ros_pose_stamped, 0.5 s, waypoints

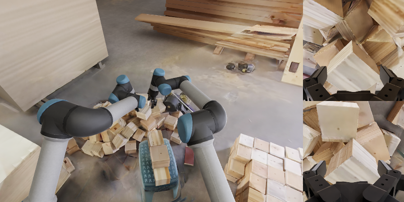R 782 31 342, -6 23 -97, -97 -25 0, 85. L 754 137 345, 7 -23 -97, 97 25 1, 84. Camera -71 42 1226, 71 -2 -71, -5 -100 -2
right_pose: {position: {x: 0.7817, y: 0.0306, z: 0.3416}, orientation: {x: -0.785, y: 0.608, z: 0.096, w: 0.075}}
right_gripper: {position: 0.0848}
left_pose: {position: {x: 0.7539, y: 0.1366, z: 0.3445}, orientation: {x: 0.609, y: 0.783, z: -0.073, w: 0.099}}
left_gripper: {position: 0.0845}

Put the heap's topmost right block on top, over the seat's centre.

right_pose: {position: {x: 0.7812, y: 0.0323, z: 0.3384}, orientation: {x: -0.783, y: 0.611, z: 0.092, w: 0.067}}
right_gripper: {position: 0.0630}
left_pose: {position: {x: 0.7530, y: 0.1382, z: 0.3358}, orientation: {x: 0.608, y: 0.784, z: -0.081, w: 0.100}}
left_gripper: {position: 0.0633}
